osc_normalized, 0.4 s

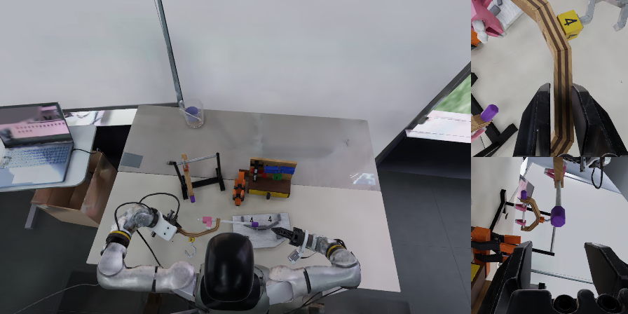R 200 -145 156, 29 96 2, -28 6 96, 42. L 186 197 155, 1 -58 -82, -83 45 -33, 14. Camera -90 -17 1136, 51 2 -86, 4 -100 0

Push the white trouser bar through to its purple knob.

[0.007, 0.077, 0.005, 0.041, -0.065, -0.001, -0.02, 0.000, 0.000, 0.000, 0.000, 0.000, 0.000, 1.00]
